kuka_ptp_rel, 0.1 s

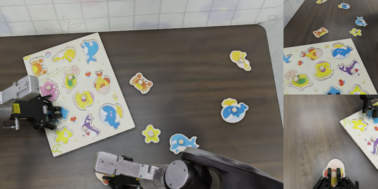R joints 29 32 -70 -108 31 42 8, 288 94 21, 19 68 -71, 96 -27 0, 11. L joints -52 50 73 -59 -32 -6 -62, 459 221 24, 9 -71 -70, -99 -13 0, 11. Camera 163 23 978, 32 -3 -95, -8 -100 0

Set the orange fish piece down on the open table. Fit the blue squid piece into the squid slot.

R: GRIP(24.7)
L: PTP_REL {A1 -0.04, A2 0.12, A3 0.08, A4 -0.37, A5 0.18, A6 0.28, A7 0.36}
L: GRIP(25.4)
